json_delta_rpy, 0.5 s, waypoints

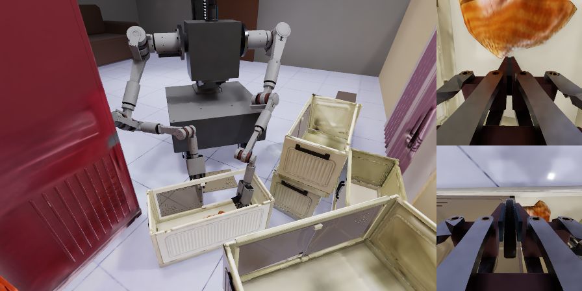R 487 -184 120, 35 2 -94, -5 100 0, 12. L 600 -17 25, 18 -22 -96, -98 -11 -16, 0. Camera 1217 -275 906, -80 20 -56, 25 97 0

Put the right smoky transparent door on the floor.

{"right": {"position": {"x": -12.5, "y": -0.9, "z": 1.2}, "rotation": {"roll": 0.0, "pitch": 0.3, "yaw": 0.0}, "grip": 0.00}, "left": {"position": {"x": -1.8, "y": 0.7, "z": -1.2}, "rotation": {"roll": 0.3, "pitch": 0.5, "yaw": 0.3}}}
